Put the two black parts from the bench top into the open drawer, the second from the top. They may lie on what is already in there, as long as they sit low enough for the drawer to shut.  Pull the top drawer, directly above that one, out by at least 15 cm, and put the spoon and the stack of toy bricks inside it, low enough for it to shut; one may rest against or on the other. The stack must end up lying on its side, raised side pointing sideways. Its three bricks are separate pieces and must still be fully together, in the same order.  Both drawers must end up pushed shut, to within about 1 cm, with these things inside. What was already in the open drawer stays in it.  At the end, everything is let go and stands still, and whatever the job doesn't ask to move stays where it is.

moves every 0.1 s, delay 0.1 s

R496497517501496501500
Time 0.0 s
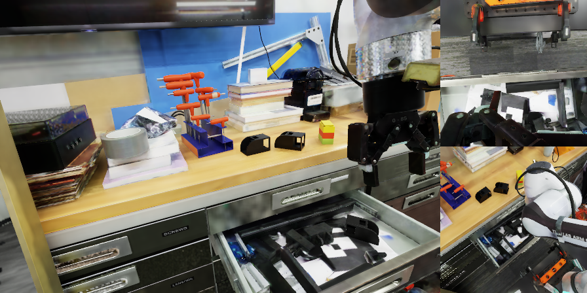C520 R563551322508598479402503479088e597438231

R493494534502491502500
R488490559503485504500
R485487577503480504500
R484486590503478505500
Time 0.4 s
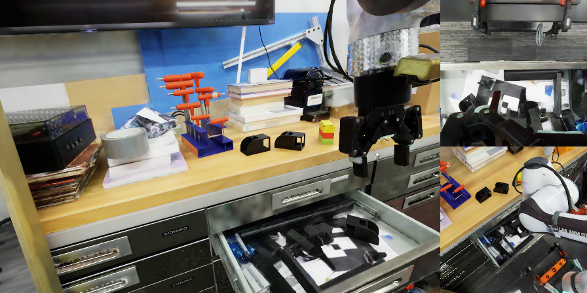C520 R561549329507598483405502470088e595437236

R483488595503477505500
R482490598503476504500
R482491598503476504500
R481493599504475503500
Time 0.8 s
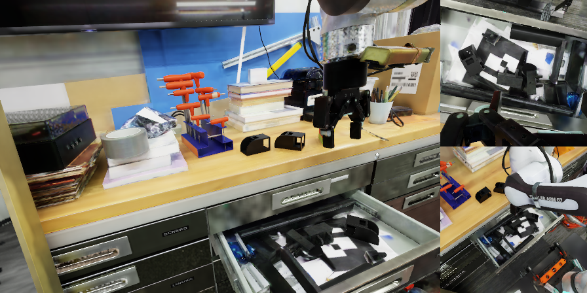C520 R556544354504599489413498450088e591436254

R480494599504475503500
R480497599505475503500
R481499600505476502500
R483500591505478502500
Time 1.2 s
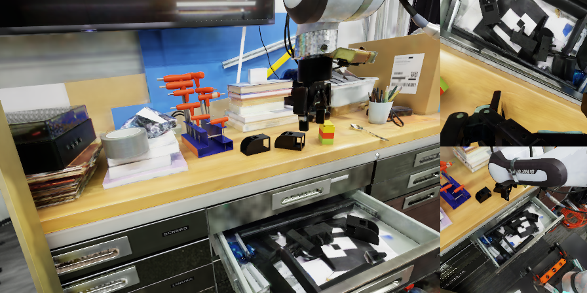C520 R551542380501600495428498431088e585440273

R486501582504481502500
R491501557502487501500
R495499535501492500500
R497497518500495500500
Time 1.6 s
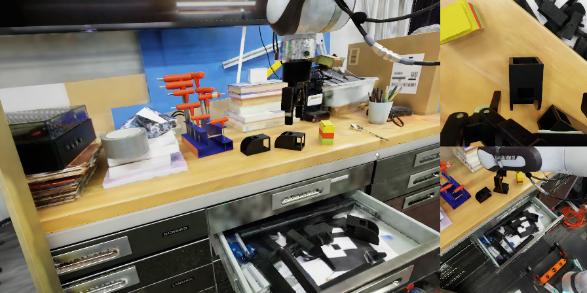C520 R547543400500600500441500420088e581446288

R499494508499497500500
R500493504
R501494503
R501496503
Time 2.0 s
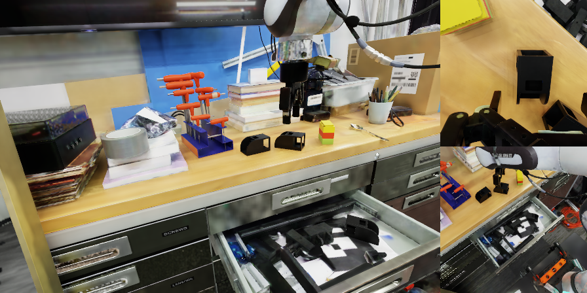C520 R547543403500600500442500418088e580448290

R501499503
R501501502
R500502501
hold
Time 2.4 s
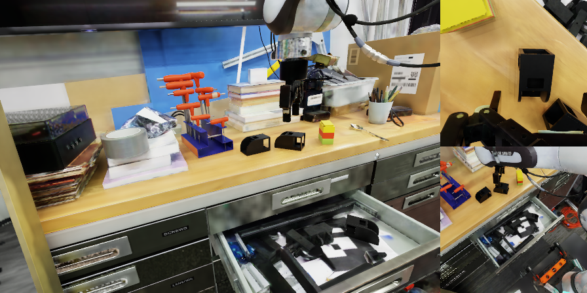C520 R547542403500600500443500418088e580448291

hold
hold
hold
hold
R500511498500499500479
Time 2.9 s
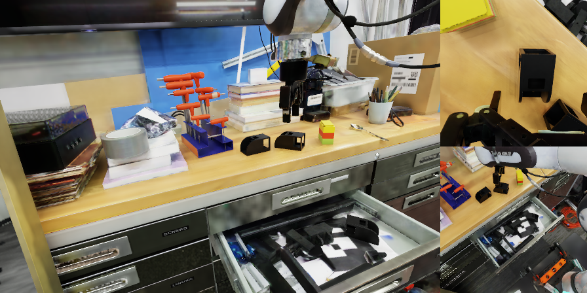C520 R547543404500600499443500418088e580449292

R499524498500498500479
R499536498501498500478
R499545499501498500489
R499542499
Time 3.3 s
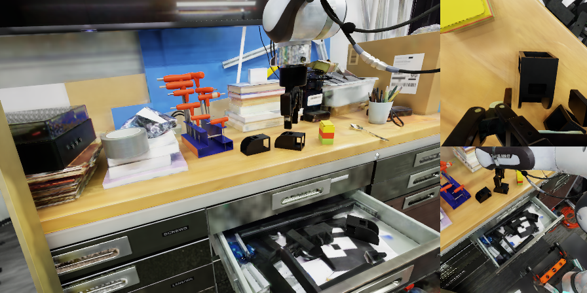C520 R547548403500600498444499417065e580450293

R499535499
R499521500
R499510500
R499504500503500501460
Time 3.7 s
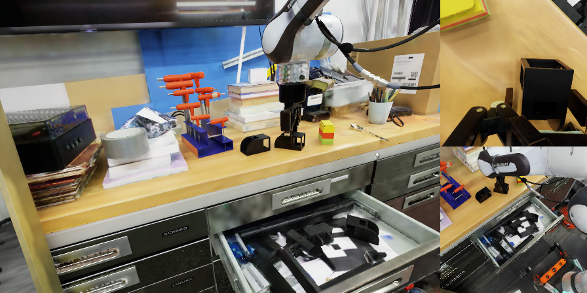C520 R547558403501600497445498416064e579452296

R499502500503500501460
R499502499503500501460
R500501497502500501460
R500501497501500500460
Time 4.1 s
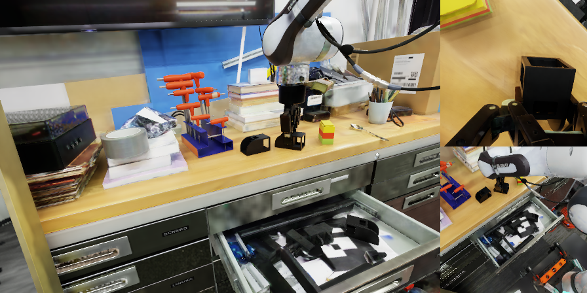C520 R547558404500600499445499416046e579452296

R500501497501500500460
R500501497500500500460
R500501497
R500501497
